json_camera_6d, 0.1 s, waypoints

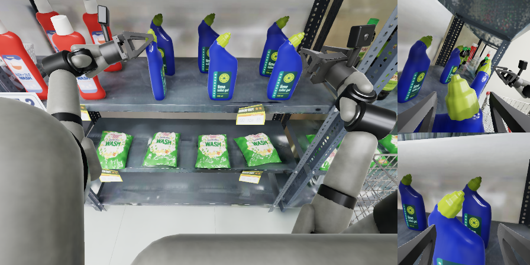R 316 -222 536, -26 -78 57, 96 -19 19, 65. L -143 -270 568, 91 -40 12, 26 33 -91, 56. Base. Camera 419, 0 -70 -71
{"right": {"position": [0.316, -0.222, 0.536], "rotation": [0.040, -0.598, -0.800, 0.964, -0.188, 0.190], "gripper": 0.065}, "left": {"position": [-0.143, -0.270, 0.568], "rotation": [-0.319, -0.858, -0.401, 0.262, 0.327, -0.908], "gripper": 0.056}, "base": [0.000, 0.000, 0.000]}

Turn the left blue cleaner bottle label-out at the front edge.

{"right": {"position": [0.316, -0.222, 0.537], "rotation": [0.045, -0.597, -0.801, 0.962, -0.189, 0.195], "gripper": 0.066}, "left": {"position": [-0.143, -0.270, 0.569], "rotation": [-0.319, -0.861, -0.397, 0.269, 0.319, -0.909], "gripper": 0.058}, "base": [0.000, 0.000, 0.001]}
